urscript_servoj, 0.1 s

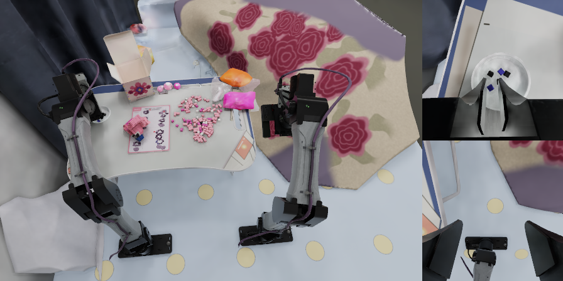R joints -12 86 110 -88 -6 -9, 274 -276 27, 45 1 -89, -2 -100 -2, 87. L joints 17 102 112 -56 0 0, 429 363 5, 66 21 -72, 30 -95 0, 16. Camera -116 -25 702, 49 -3 -87, -9 -100 -2
servoj([-0.2093, 1.4989, 1.9150, -1.5293, -0.1057, -0.1593]) # right
rq_move(0) # right
servoj([0.3002, 1.7729, 1.9501, -0.9733, -0.0050, -0.0030]) # left
rq_move(207) # left

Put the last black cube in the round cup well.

servoj([0.2602, 1.6952, 1.9737, -0.9724, -0.0109, -0.0033]) # left
rq_move(138) # left
